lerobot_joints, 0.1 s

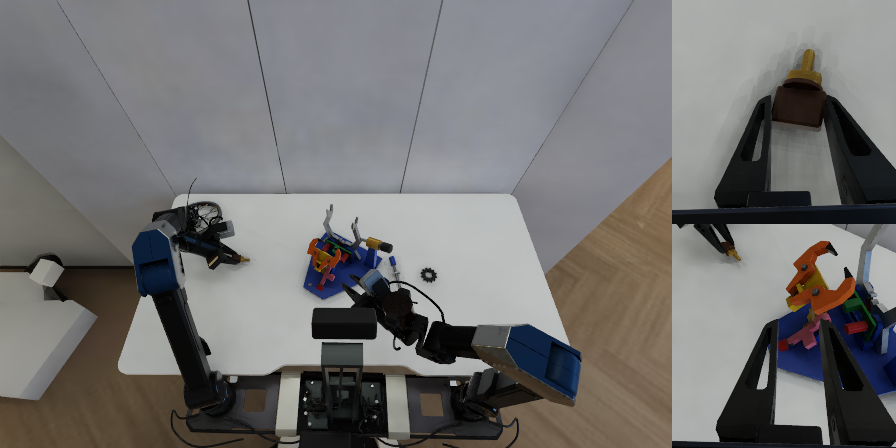R joints 63 87 -33 -38 -18 6, 218 -15 193, 70 66 -26, 69 -73 0, 27. L joints 16 127 -90 56 -37 81, 368 331 31, 12 -58 -80, -91 -38 14, 34. Camera -139 4 951, 57 2 -82, 2 -100 -1
{"right_j1.pos": 63.2, "right_j2.pos": 87.4, "right_j3.pos": -33.2, "right_j4.pos": -38.4, "right_j5.pos": -17.9, "right_j6.pos": 6.1, "right_grip.pos": 27, "left_j1.pos": 15.9, "left_j2.pos": 127.2, "left_j3.pos": -89.6, "left_j4.pos": 55.5, "left_j5.pos": -37.2, "left_j6.pos": 81.3, "left_grip.pos": 35}

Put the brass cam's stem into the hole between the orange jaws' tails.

{"right_j1.pos": 63.2, "right_j2.pos": 87.4, "right_j3.pos": -33.2, "right_j4.pos": -38.4, "right_j5.pos": -17.9, "right_j6.pos": 6.1, "right_grip.pos": 28, "left_j1.pos": 16.0, "left_j2.pos": 125.9, "left_j3.pos": -94.6, "left_j4.pos": 61.1, "left_j5.pos": -37.2, "left_j6.pos": 81.6, "left_grip.pos": 0}
